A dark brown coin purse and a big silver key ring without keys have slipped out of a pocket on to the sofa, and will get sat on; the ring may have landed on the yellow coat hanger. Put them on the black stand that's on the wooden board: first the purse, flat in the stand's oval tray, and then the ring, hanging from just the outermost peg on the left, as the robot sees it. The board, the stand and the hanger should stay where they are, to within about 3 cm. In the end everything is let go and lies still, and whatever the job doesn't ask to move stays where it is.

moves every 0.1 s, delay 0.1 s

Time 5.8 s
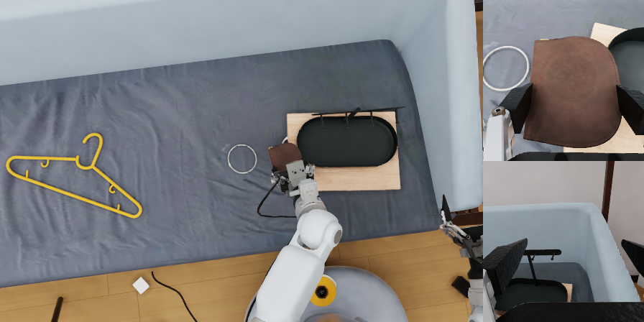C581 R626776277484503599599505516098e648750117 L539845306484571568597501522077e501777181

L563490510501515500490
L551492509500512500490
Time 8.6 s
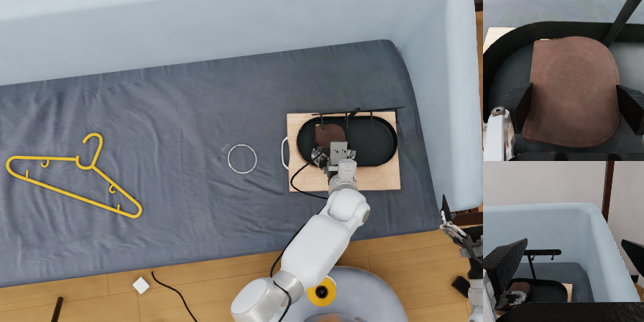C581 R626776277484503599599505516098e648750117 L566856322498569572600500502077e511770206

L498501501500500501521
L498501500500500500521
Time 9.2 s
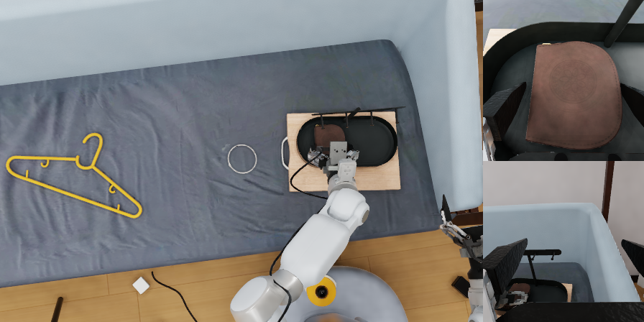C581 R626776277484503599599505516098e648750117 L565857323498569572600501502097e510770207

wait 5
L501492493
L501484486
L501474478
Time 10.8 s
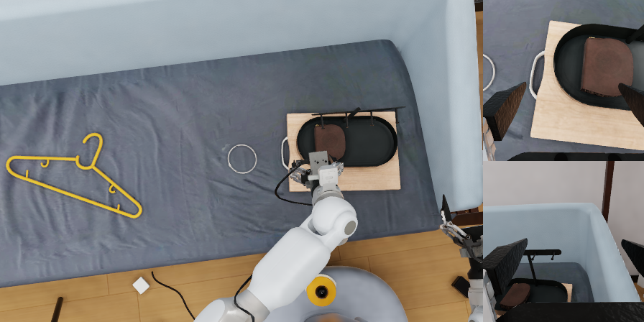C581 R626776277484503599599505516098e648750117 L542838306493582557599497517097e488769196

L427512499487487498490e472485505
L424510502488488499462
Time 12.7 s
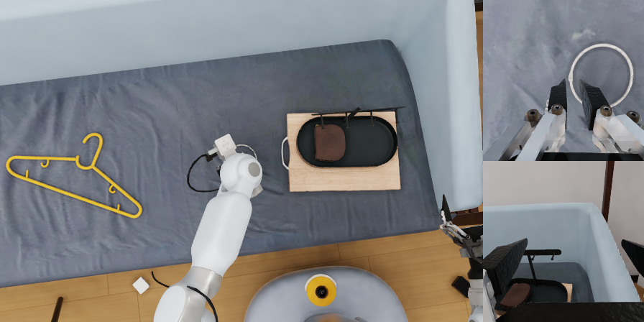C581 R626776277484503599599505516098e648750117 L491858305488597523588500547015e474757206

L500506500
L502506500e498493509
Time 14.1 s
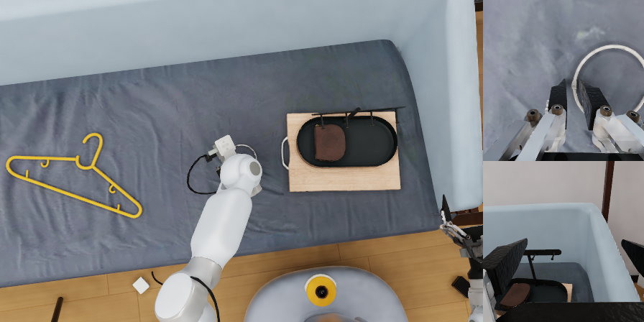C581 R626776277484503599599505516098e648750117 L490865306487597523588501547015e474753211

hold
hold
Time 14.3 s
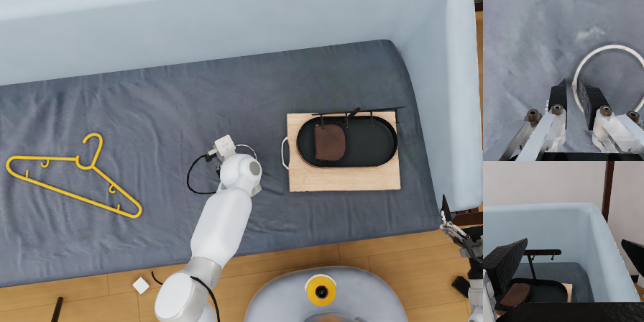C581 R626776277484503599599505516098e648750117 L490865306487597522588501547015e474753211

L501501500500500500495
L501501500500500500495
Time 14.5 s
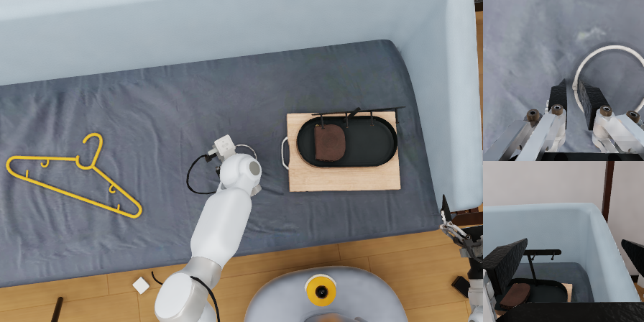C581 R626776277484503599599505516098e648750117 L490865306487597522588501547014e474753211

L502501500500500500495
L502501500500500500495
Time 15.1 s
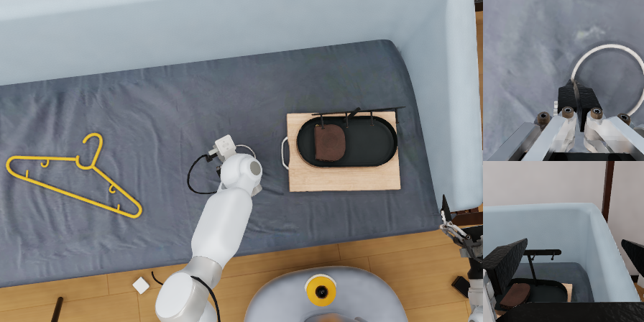C581 R626776277484503599599505516098e648750117 L490865306487597522588501547003e474753211

hold
L500500500500500500508
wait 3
L500490500
L500481500
L504473501503501501500
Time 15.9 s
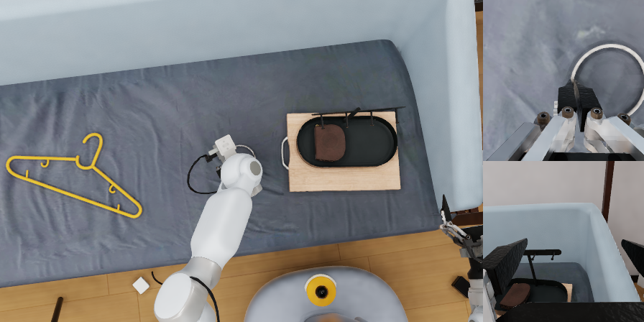C581 R626776277484503599599505516098e648750117 L490862305486597522588502547003e472752210

L509469502505503502500
L524470501515508506500
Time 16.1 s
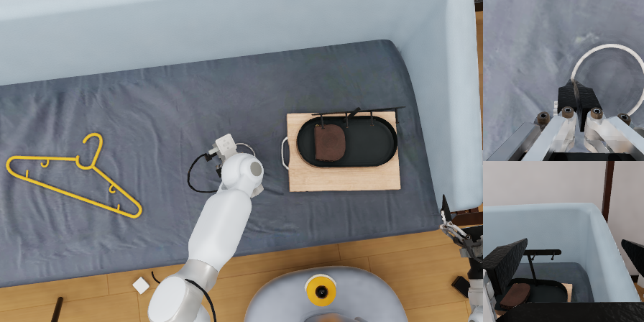C581 R626776277484503599599505516098e648750117 L491855306485596525589502546003e469752208

L534471501523512510500e482501475
L546476493524515511500e489505476
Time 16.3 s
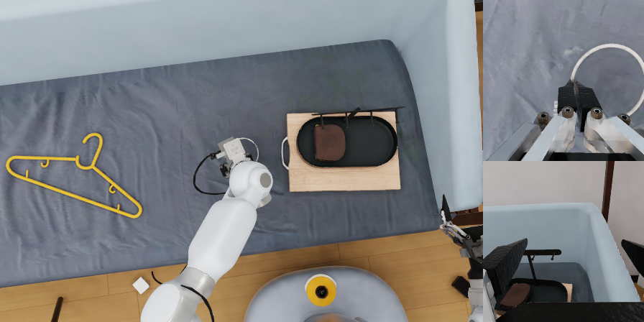C581 R626776277484503599599505516098e648750117 L496848308479588543592502540003e466752204

L546475494525515511500
L545476493524514511500
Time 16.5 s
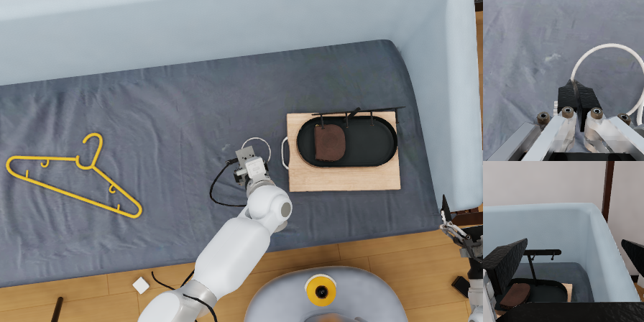C581 R626776277484503599599505516098e648750117 L505842308478575562595503531003e465753200

L543478493524514512500
L544478494524514511500
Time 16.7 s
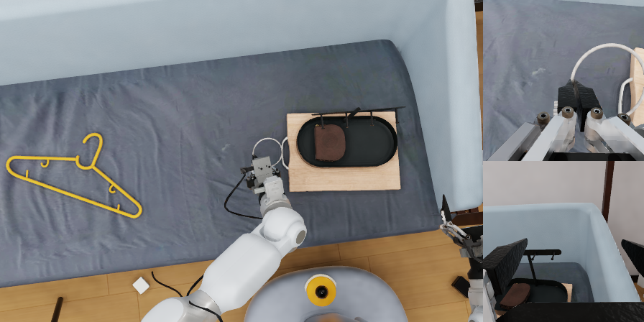C581 R626776277484503599599505516098e648750117 L513836308478560577597508522003e466755197

L545479493523514511500
L543478494524513512500e518517494
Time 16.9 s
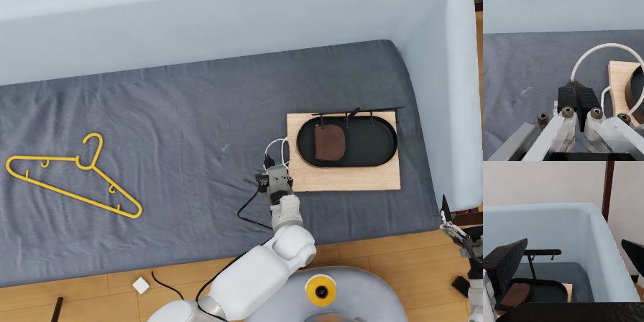C581 R626776277484503599599505516098e648750117 L522830308482543589598512514003e468758196

L540479496524513512500e522518495
L537483495522512511500
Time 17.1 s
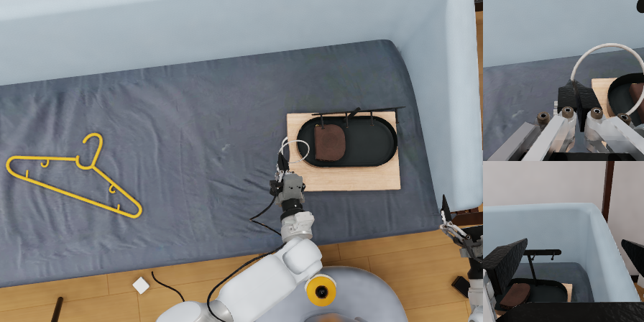C581 R626776277484503599599505516098e648750117 L531824307489523597598519507003e472761196

L534483497522511512500
L530486498519509510500
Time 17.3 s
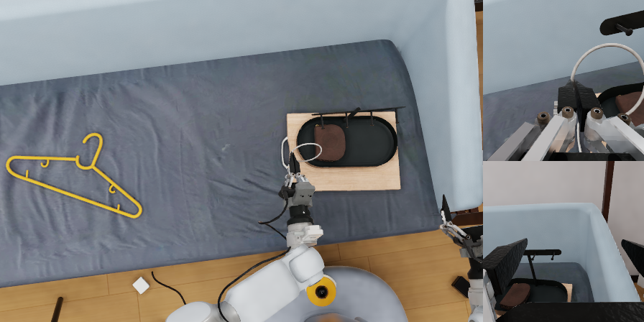C581 R626776277484503599599505516098e648750117 L538819307495505600596527503003e476763196

L524490498515507508500
L514493499509505505500
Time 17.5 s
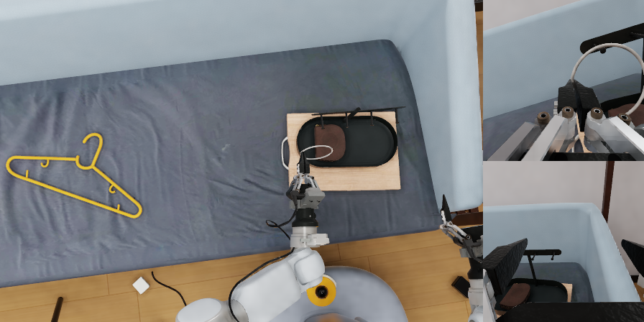C581 R626776277484503599599505516098e648750117 L543816306501494600595532501003e480765198

L509496499505503503500
L504497501503501501500e504504495
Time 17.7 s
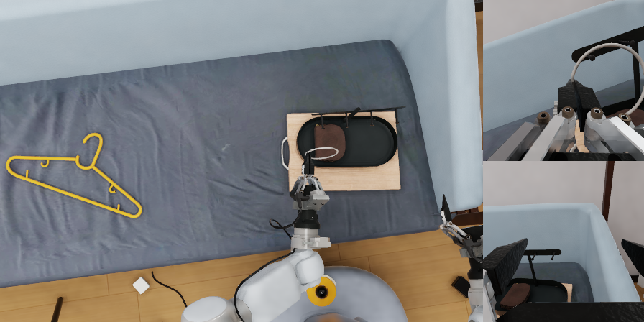C581 R626776277484503599599505516098e648750117 L545816306504490599594534500003e481765198

L502499501e503504494
hold
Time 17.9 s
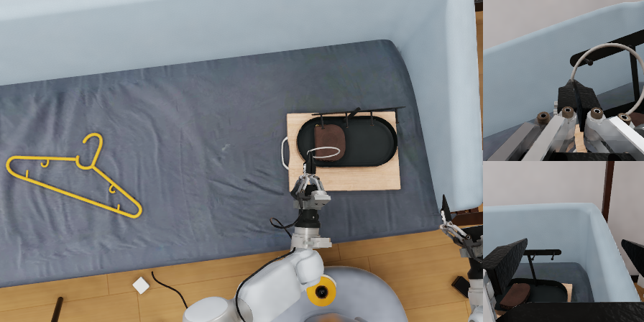C581 R626776277484503599599505516098e648750117 L545815306504489599594534500003e482766197

hold
hold
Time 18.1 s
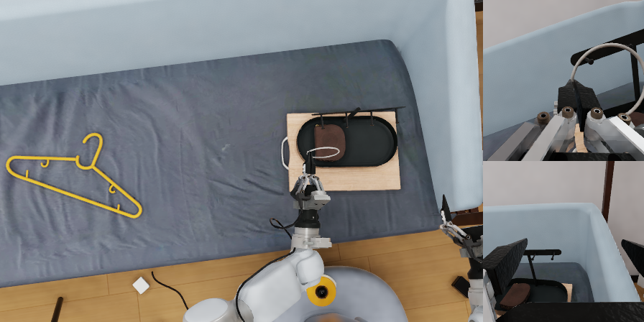C581 R626776277484503599599505516098e648750117 L545815306504489599594534500003e482766197

hold
L500501510
L500501520
L498499533
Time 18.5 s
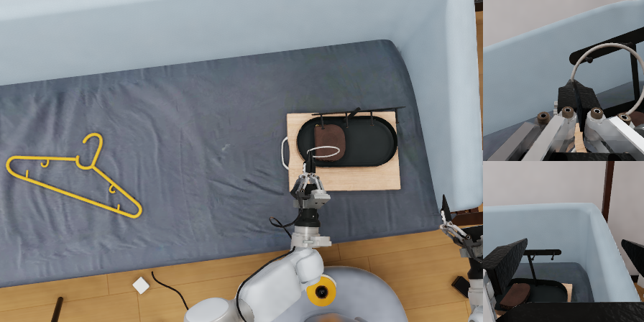C581 R626776277484503599599505516098e648750117 L546816309504490599594534500003e484766199

L498499540
L497499537
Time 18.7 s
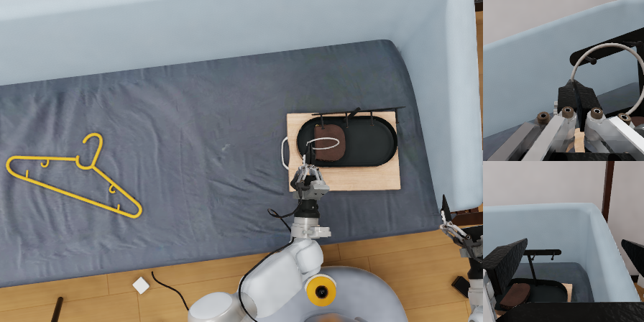C581 R626776277484503599599505516098e648750117 L545817317504490599594534499003e487766202

L497498531501500501500e515502509
L498502520e513503504
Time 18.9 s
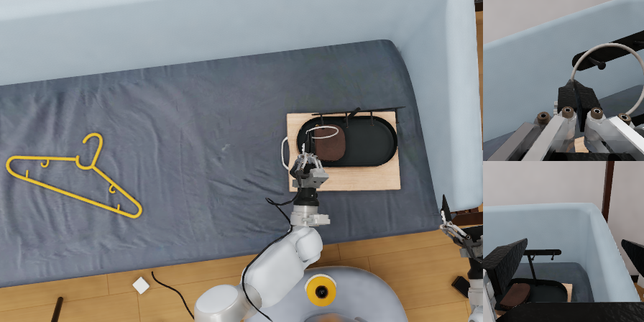C581 R626776277484503599599505516098e648750117 L545816323505489599594534499003e489766204

L496506512
L500511505
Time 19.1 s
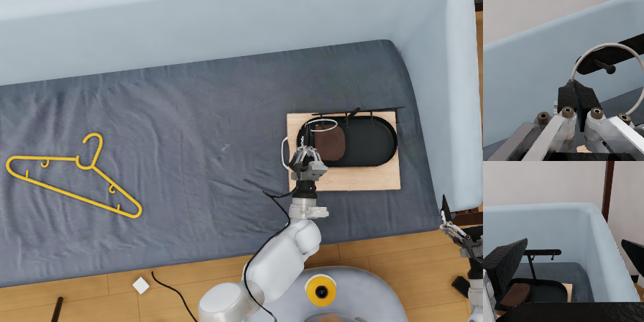C581 R626776277484503599599505516098e648750117 L545817325505489599594534499003e492767205

L499511503
L499507501
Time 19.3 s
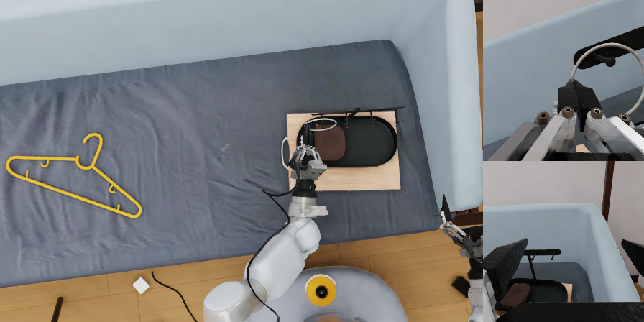C581 R626776277484503599599505516098e648750117 L545819326505489599594534500003e494767205

L499504500
hold
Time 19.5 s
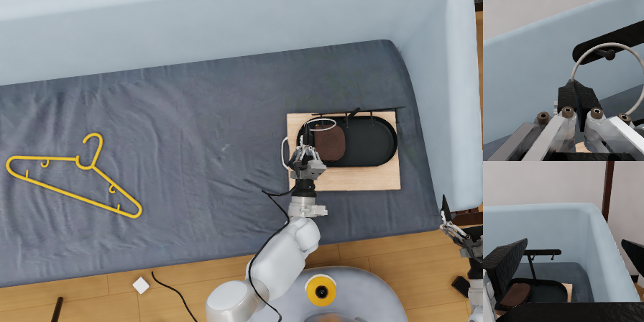C581 R626776277484503599599505516098e648750117 L545820326505489599594535500003e495767205

hold
hold
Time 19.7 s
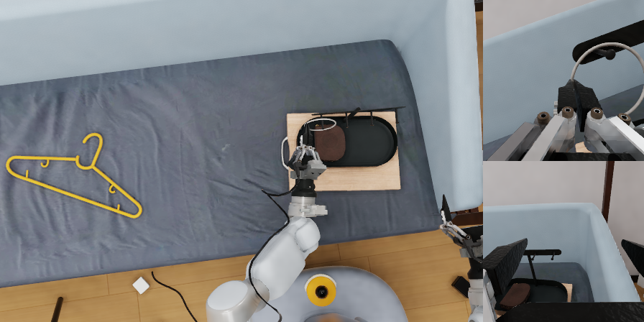C581 R626776277484503599599505516098e648750117 L545820326504489599594534500003e495767205

hold
L500501499500499500519
L500500499500500500519
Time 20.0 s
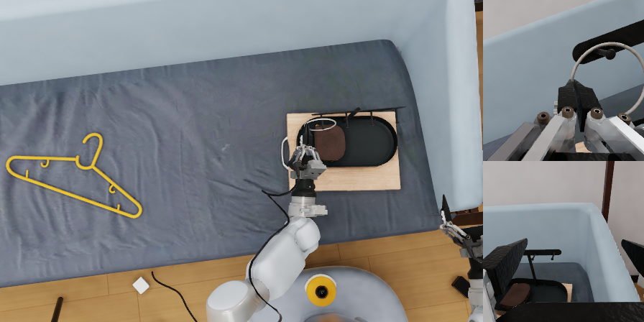C581 R626776277484503599599505516098e648750117 L545820326504489599594534500007e495767205

L500500500500500500514
hold
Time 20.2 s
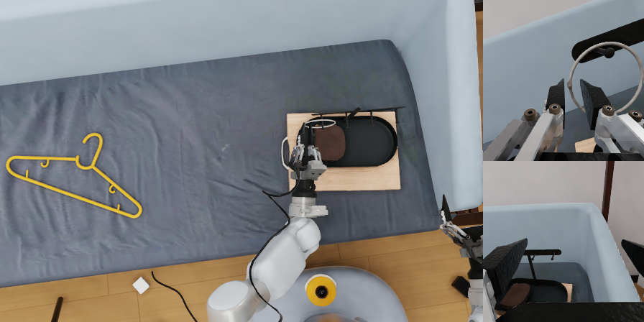C581 R626776277484503599599505516098e648750117 L545821326504489599594534500021e495768205

hold
hold
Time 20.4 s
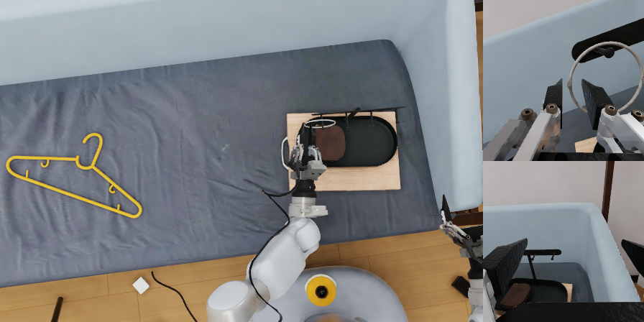C581 R626776277484503599599505516098e648750117 L545821326504489599594534500021e495768205

hold
L500500490
L500500479499499500500
L503501462499500500509
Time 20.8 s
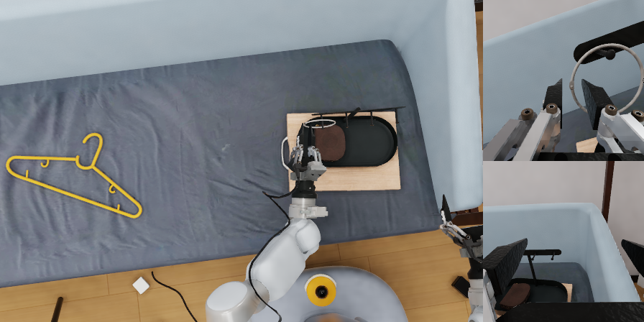C581 R626776277484503599599505516098e648750117 L544820323503489599594535501021e493768203

L504500451500501499509
L504502446499501499540
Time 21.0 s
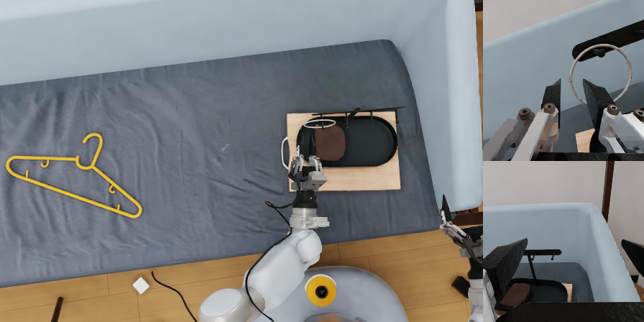C581 R626776277484503599599505516098e648750117 L545820314503488599594534501028e489768199

L503502447499500500540e483506464
L503501460499500500540e489506469
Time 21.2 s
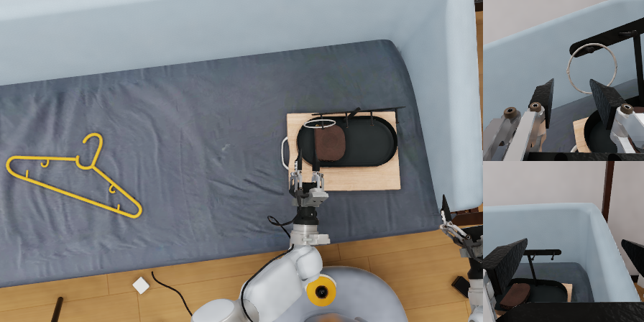C581 R626776277484503599599505516098e648750117 L546820303504489599594535500058e485769193

L499502472499500499539
L499499488500500499527
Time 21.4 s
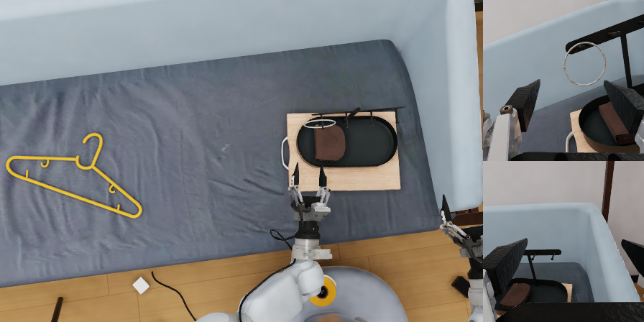C581 R626776277484503599599505516098e648750117 L546820297503489599594535500082e484770188

L500500496500500500514
hold
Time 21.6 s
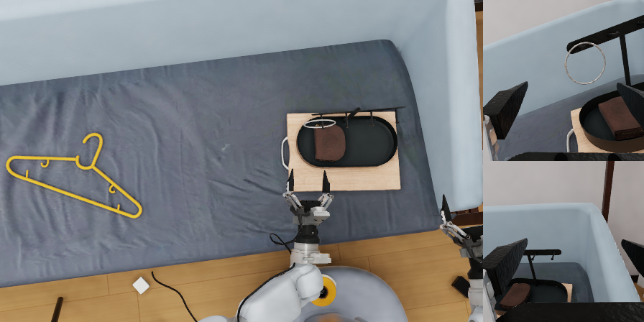C581 R626776277484503599599505516098e648750117 L545820296503490599594535501096e483770188

hold
hold
